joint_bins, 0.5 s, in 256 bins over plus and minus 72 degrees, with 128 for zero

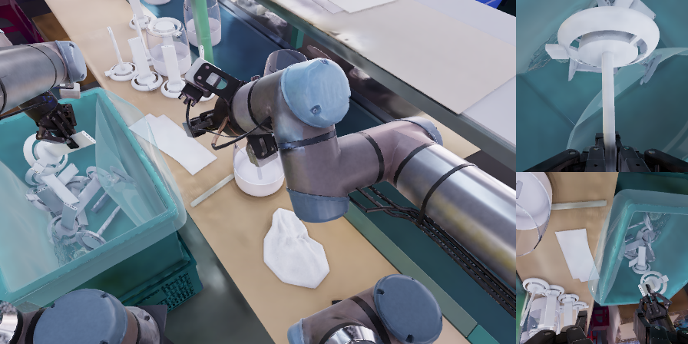R joints 110 -119 134 -152 -72 -7, 330 79 338, 56 53 -64, -61 78 11, 52. L joints 102 -78 105 -110 -101 112, 474 454 131, -7 -22 -97, 99 -15 -4, 12. Camera -112 13 749, 60 -6 -79, -6 -100 4

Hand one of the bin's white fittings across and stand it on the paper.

143 168 121 77 129 126 152 117 116 124 151 118 146 0
